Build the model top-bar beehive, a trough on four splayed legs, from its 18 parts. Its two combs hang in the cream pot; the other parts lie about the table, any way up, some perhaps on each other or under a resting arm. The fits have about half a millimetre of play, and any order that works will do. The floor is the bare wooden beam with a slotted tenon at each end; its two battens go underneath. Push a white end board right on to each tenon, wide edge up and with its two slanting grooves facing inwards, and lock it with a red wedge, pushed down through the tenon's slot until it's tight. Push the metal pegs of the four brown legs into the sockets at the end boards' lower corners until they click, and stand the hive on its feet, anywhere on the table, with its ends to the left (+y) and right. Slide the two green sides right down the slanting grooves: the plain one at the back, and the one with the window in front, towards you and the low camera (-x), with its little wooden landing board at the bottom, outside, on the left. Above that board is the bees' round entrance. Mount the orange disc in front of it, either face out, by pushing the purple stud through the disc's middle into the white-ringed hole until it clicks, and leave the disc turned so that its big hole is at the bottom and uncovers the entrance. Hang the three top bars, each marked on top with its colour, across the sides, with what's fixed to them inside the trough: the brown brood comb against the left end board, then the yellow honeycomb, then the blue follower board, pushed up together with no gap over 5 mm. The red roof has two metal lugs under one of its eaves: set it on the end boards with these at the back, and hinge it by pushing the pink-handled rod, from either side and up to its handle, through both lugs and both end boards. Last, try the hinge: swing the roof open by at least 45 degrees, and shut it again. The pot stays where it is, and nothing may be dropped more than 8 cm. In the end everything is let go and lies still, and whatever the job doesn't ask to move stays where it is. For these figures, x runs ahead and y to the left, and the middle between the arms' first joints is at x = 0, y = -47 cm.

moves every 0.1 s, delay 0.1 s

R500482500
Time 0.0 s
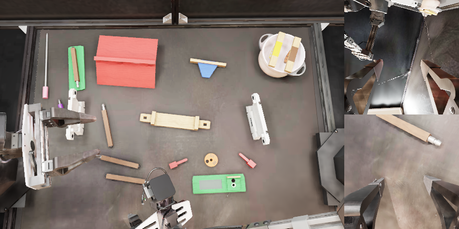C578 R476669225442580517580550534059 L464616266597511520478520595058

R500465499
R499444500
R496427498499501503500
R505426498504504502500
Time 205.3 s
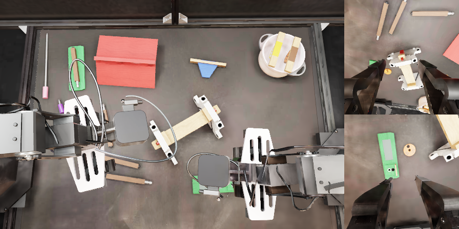C578 R526638248481598501504500600033 L464626260521598502478503598049

R459511496500502498500 L467489487501507499500
R461512496500502498500 L468490487501507499500
R461512496500502498500 L469492487501507500500
R459511495500502498500 L471493488501507500500
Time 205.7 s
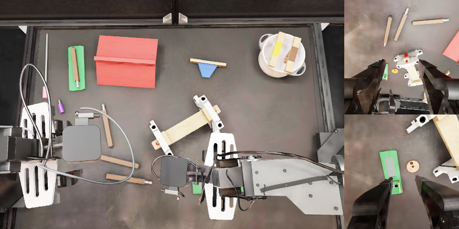C578 R513645247486599501507500600033 L452619255527596502486502599049

R460509495499502498500 L474493488501507500500
R460509495500502498500 L479496490501506501500
R460509494500502499500 L482498492501505502500
R460508494499501499500 L486499493501504502500
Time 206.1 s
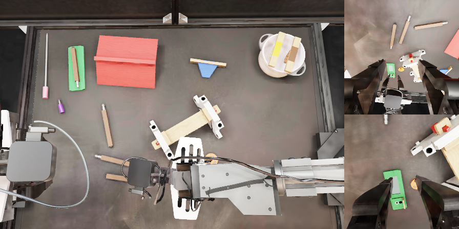C578 R500651246491600501509500600033 L443614251531595501494502600049

R460507495500501499500 L488502495501503503500
R459507495500502499500 L491502494501503503500
R461506495500502499500 L492504496501502503500
R464504495499502499500 L497507496501501504500
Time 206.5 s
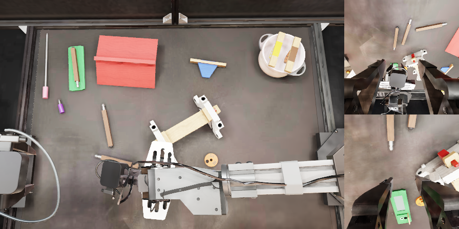C578 R488658245497600501511499599033 L437611250533594500498501600049

R468501495499502500500 L502508499500500504500
R473498495499501500500 L504509499500500505500
R477495497 L505510500500500505500
R481493497500501502500 L505509500501500505500
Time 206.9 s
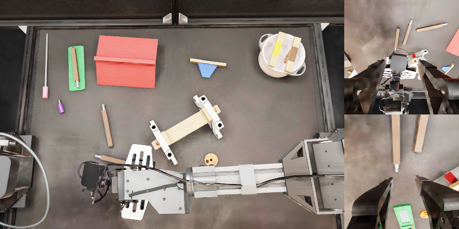C578 R479663244501600501512499599033 L436611249533594500499501600049

R484491497 L505509500500499505500
R485489498500501502500 L504508500500499504500
R487488497 L503504501
R489487496 L502502500
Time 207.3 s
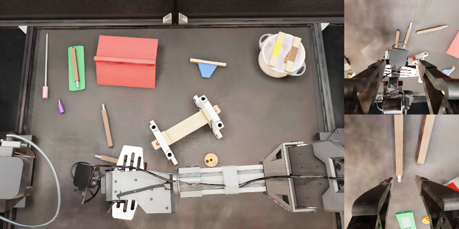C578 R476665243502600501513499599033 L437613249530595500499500600049

R488487498500501503500
R488487497500501503500
R489487498500501503500
R492485497500500503500
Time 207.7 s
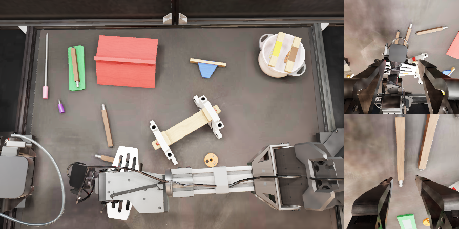C578 R473667243503600501514499599033 L438613249529596500498500600049

R494483498500500504500
R495483497500500504500
R495484497500500504500
R496483497500500503500
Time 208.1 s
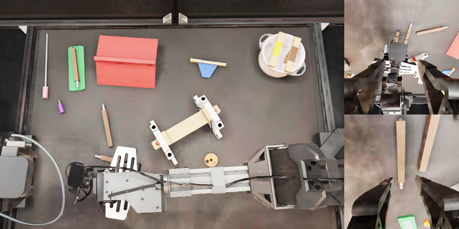C578 R472667243503600501514499599033 L438613249529596500498500600049

R496484498500500503500
R497487498500500503500
R498489499
R499493500
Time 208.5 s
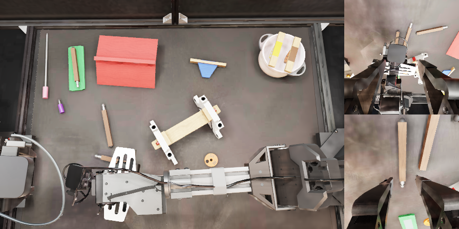C578 R472664242501600501514499599033 L438613249529596500498500600049

R500497500
hold
hold
R500506500
R501513500
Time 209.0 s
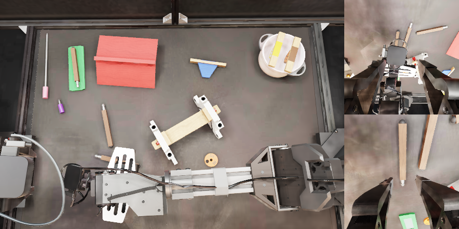C578 R471663242500600501514499599033 L438613249529596500498500600049

R500518501500501500500
R500517502
R500511501
R501512501
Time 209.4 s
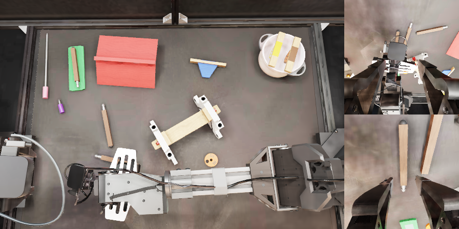C578 R471668242500600501514499599033 L438613249529596500498500600049

R500511501
R500512501
R501510501
R502511501
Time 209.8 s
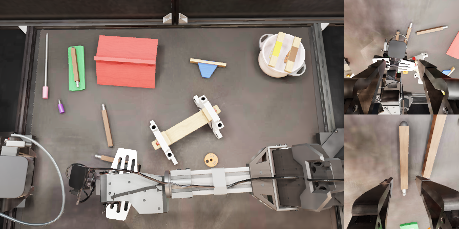C578 R471670242500600500515500599033 L438613249529596500498500600049

R501512502
R501512501
R501510502
R501509501
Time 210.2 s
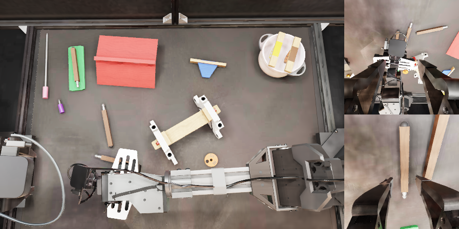C578 R471672242499600500515500599033 L438613249529596500498500600049

R502509502
R502509502
R502509502
R502508502
R501508502
R502508502
R502507502
R501506502
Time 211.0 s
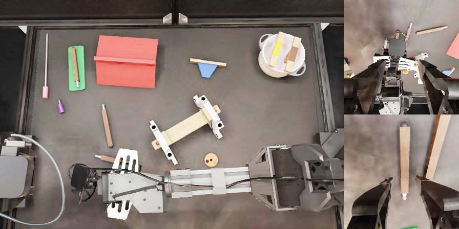C578 R471673242499600500515500599033 L438613249529596500498500600049

R501504500
R501502501
hold
hold
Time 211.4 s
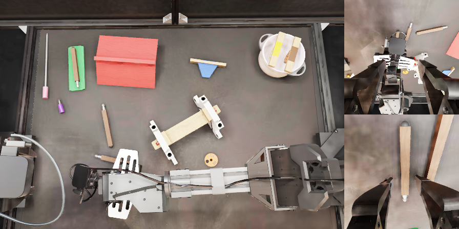C578 R471674242500600501515499599033 L438613249529596500498500600049

hold
R500500500500501500467
R500500500500501500467
R500500500500500500481
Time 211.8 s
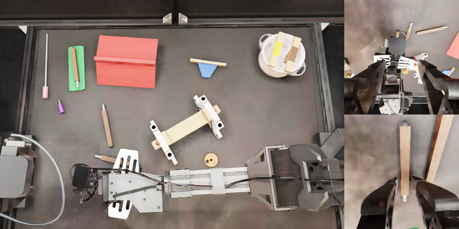C578 R471674242500600501515499599011 L438613249529596500498500600049

R500499501500500500489
R500500500499500500490
R499500500499500500490
R500500499
hold
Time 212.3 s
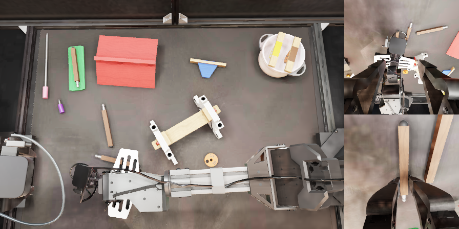C578 R471674242500600500515500599011 L438613249529596500498500600049

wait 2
R498485499500500501490
R496468498499499503490
R487471494496498510490
R477477488492496517490
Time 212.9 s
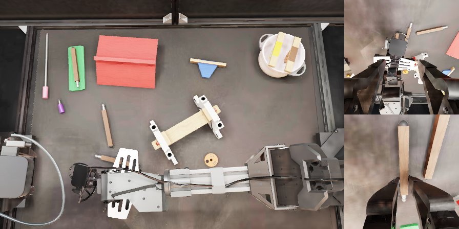C578 R471671242499600498514502599011 L438613249529596500498500600049

R472481485491496522490
R472484487491497523490
R474482488491499523490
R476479491492500523490
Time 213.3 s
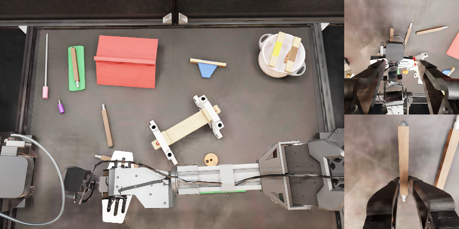C578 R462669237476596487509516598011 L438613249529596500498500600049

R478476494493502524490
R481475497494503524490
R483472501495505525490
R487472507497506524490
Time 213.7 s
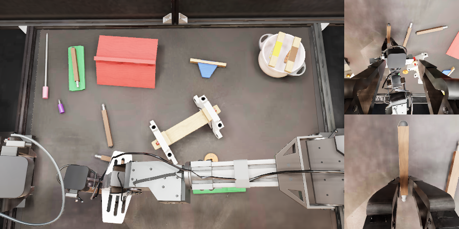C578 R456665236452585481506525597011 L438613249529596500498500600049

R491470513498508524490
R494469517499510523490
R499470521501512522490
R503469526502513521490
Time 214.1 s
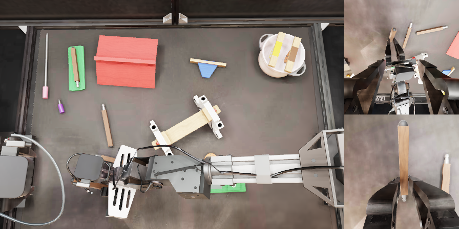C578 R454660240432572485509529595011 L438613249529596500498500600049

R509470529504513520490
R513471532505514519490
R517472536507515517490
R521474535507514516490
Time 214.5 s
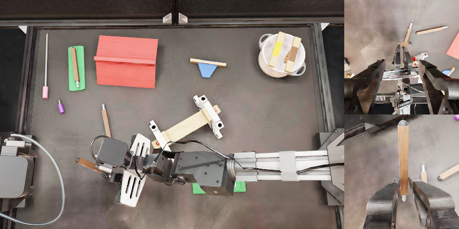C578 R458652252416554502519526595011 L438613249529596500498500600049

R517479526505511512490
R519482525505510510490
R523482526507511509490
R522482526507511509490
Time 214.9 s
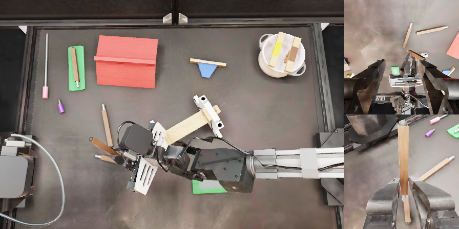C578 R464647262411543517529523593011 L438613249529596500498500600049

R524482527507511508490
R527483527508511508490
R527485526508511507490
R526486523507510506490
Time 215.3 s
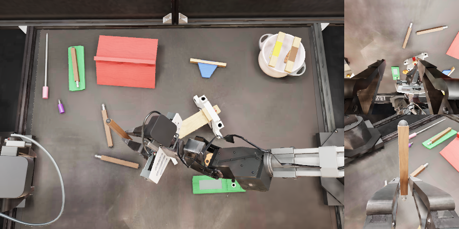C578 R472643271411533533540518590011 L438613249529596500498500600049

R524488519507509505490
R522490517506508504490
R515492511504505503490
R514497507504503502490
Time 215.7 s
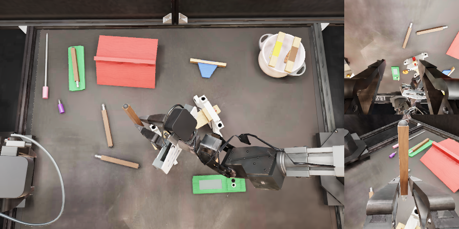C578 R479640277414527543547515587011 L438613249529596500498500600049

R513501505504503502490
R512502506503503502490
R510503503502502501490
R507505500
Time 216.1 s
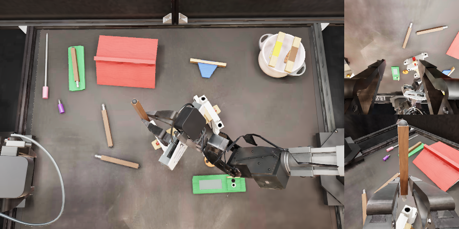C578 R482641279415524546550513586011 L438613249529596500498500600049

R505507499
R503509497
R502512496
R502511496
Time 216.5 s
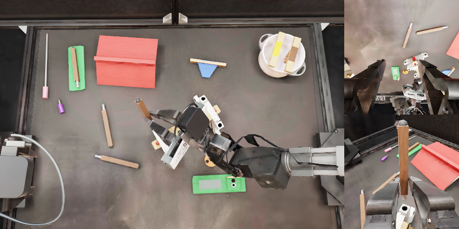C578 R483641280415523548551513585011 L438613249529596500498500600049

R502509496
R502507497
R502507496
R502507496
R502507497
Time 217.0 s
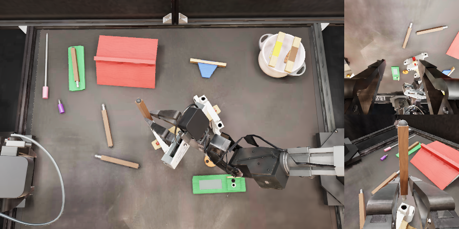C578 R483642280415523548551513585011 L438613249529596500498500600049

R501505497
R500502497
R500501498
hold
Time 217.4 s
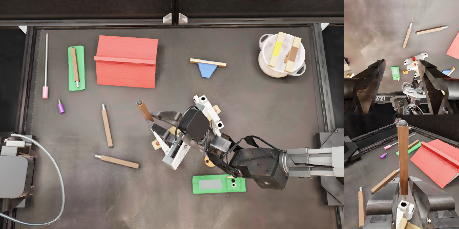C578 R484643279415523547551513585011 L438613249529596500498500600049

hold
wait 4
R501503499
R502505497500500501490
R501504497
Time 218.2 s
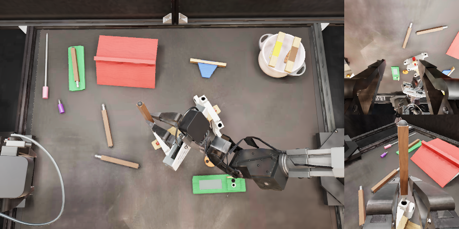C578 R484645278415523547551513585011 L438613249529596500498500600049

R501503499
hold
hold
R500501501
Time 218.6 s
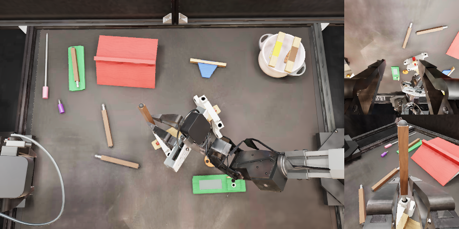C578 R484645278415523547551513585011 L438613249529596500498500600049

R500502500
R501502500
R500503500
R500503499
R500505498
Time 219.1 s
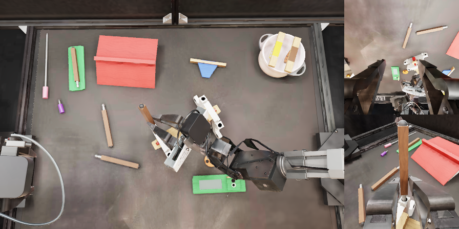C578 R484646278415522547551513585011 L438613249529596500498500600049

R501506498
R501506498
R501507498
R500506498
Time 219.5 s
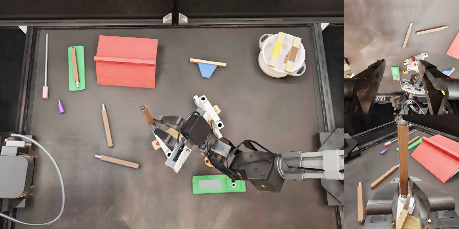C578 R485648278415522547551513585011 L438613249529596500498500600049

R501506498
R501508497
R502509498
R501507498
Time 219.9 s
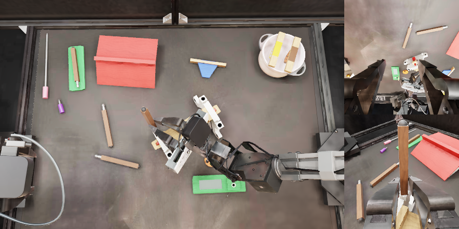C578 R485650277415521547551513585011 L438613249529596500498500600049

R501509498
R502510498
R500500500500500500490
hold
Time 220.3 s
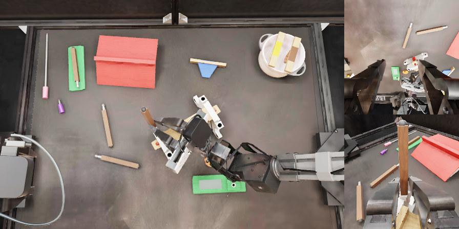C578 R485650277414520548551513585011 L438613249529596500498500600049

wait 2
R500501499500500499516
R500501499500500500516
R500501499500500500512
hold
